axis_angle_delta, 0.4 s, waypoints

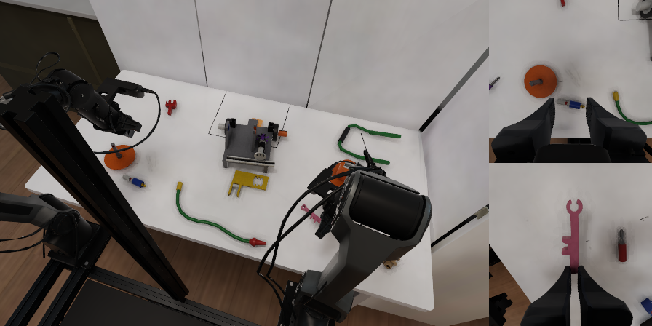R 215 -314 53, -3 11 -99, 90 -43 -7, 9. L 258 269 194, 33 0 -94, -2 -100 0, 39. Camera -159 -195 799, 55 16 -82, 29 -96 0

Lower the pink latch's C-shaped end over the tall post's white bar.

right position: -0.2 7.3 1.6; rotation: 0.97 0.24 0.11 12.0; gripper: 0.0
left position: -0.4 -1.4 3.8; rotation: -0.99 0.09 0.06 2.6; gripper: 3.8
